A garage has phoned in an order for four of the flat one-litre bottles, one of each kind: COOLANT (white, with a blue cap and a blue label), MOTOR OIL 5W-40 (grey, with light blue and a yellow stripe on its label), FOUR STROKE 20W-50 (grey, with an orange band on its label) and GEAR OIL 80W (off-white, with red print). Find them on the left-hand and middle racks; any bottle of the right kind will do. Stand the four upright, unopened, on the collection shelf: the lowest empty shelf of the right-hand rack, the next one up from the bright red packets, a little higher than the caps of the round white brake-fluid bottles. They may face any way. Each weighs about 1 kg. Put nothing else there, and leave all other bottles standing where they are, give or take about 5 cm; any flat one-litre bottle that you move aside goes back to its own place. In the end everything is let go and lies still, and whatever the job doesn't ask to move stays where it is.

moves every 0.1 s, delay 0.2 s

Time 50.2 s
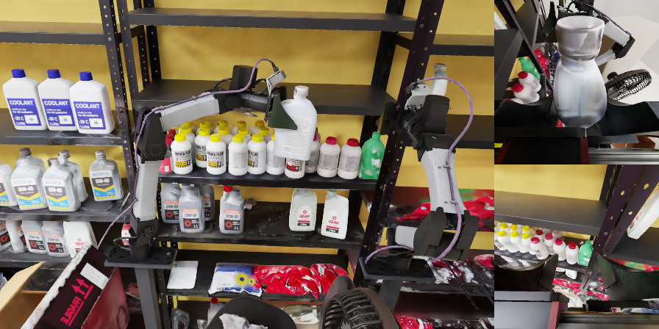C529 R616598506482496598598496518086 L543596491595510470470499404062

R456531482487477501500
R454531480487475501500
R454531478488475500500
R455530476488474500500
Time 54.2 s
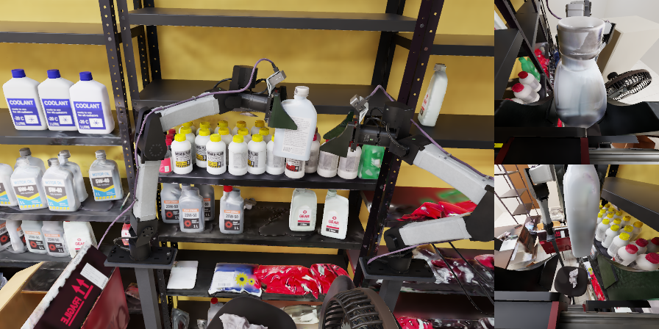C529 R560607485405500530530501595086 L543596491595510471471499404062

hold
R490500506501501502500
R480501511502500504500
R470500516502501504500
R468500521502503504500
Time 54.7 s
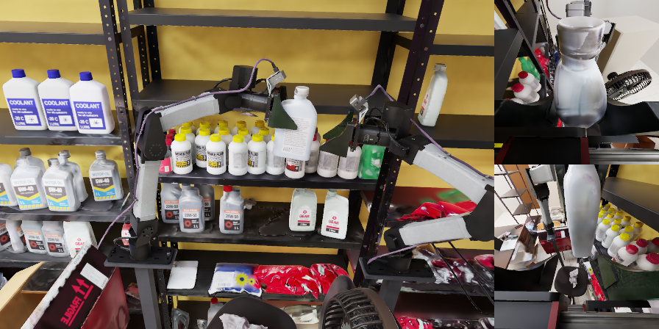C529 R558607485404500528528501596086 L543596491595510471471499404062

R478499519501505504500
R483494518502507504500
R483491514503506505500
R483488512504505505500
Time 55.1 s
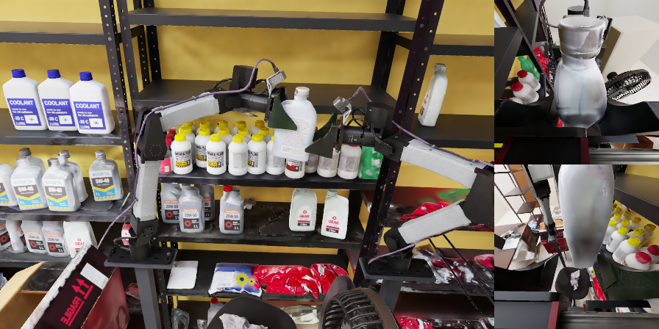C529 R549611488403502526526502597086 L543597491595511471471498404062

R486486511504504505500
R488484511504504505500
R491483510504504506500
R491484509504504506500 L500498501
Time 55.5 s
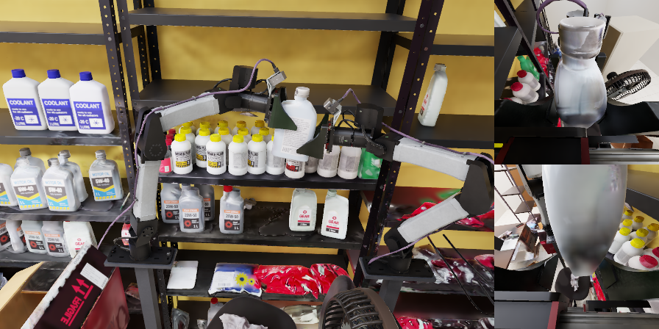C529 R543612490404503526526503596086 L543597491595511471471497404062

R492485509504504505500
R492485509503504505500
R492485509504504505500
R495486508504504505500
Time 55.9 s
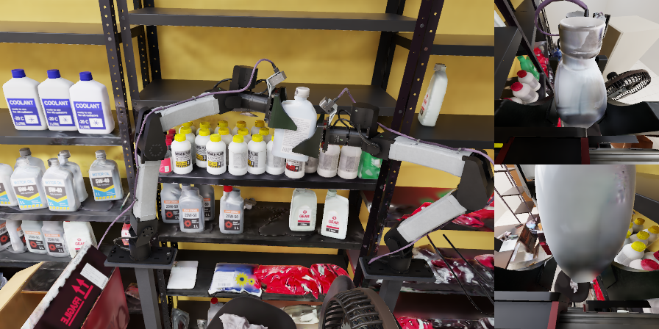C529 R540612491404503526526502596086 L543597491595511471471497404062

R497487507503504505500
R499486506503504505500
R499486506503504505500
R499486505503504505500
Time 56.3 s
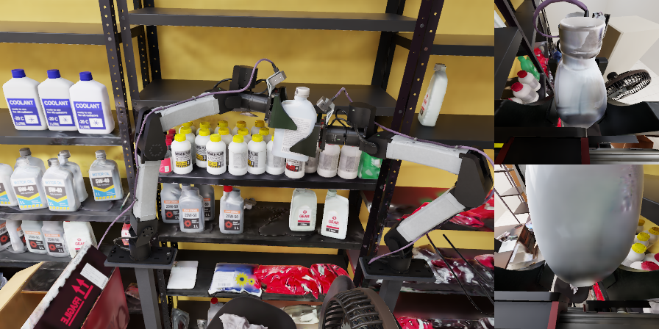C529 R538612492404503527527502596086 L543597491595510471471498404062

R499486505503504505500
R500488504503503504500
R500492504502502503500
R500496502
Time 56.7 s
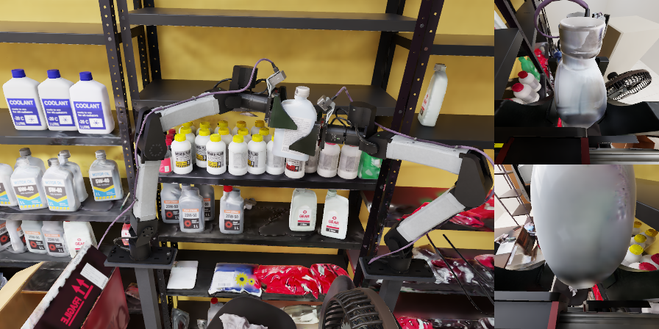C529 R538610492404500529529501596086 L543596491595510471471498404062

hold
hold
hold
R500502499
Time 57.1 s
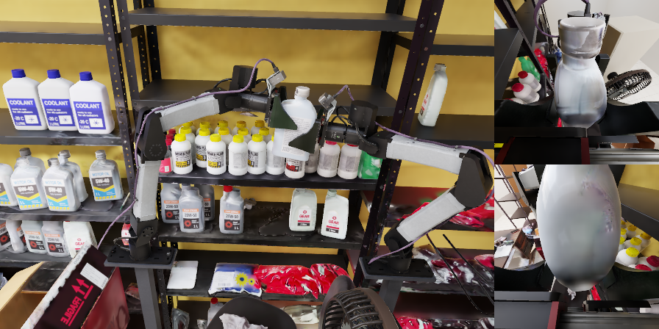C529 R538608493405497530530500595086 L543596491595510471471498404062

R500502500
R500502500
hold
R500502499
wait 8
R500502500499500499460
R500501500499500500460
R500501500499500500460
R500501498499499500460
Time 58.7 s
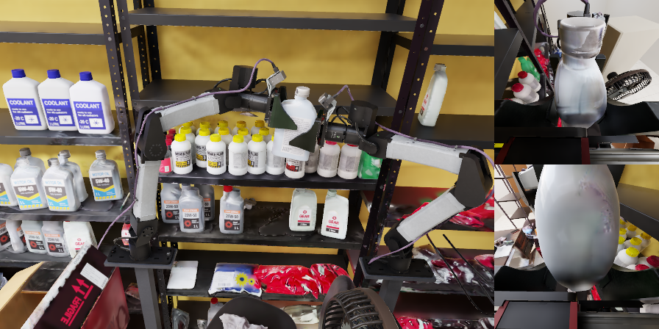C529 R538608494405497531531500595067 L543596491595510470470498405061

R500501498499499500460
R500501498499499500460
R500501498
R500501498
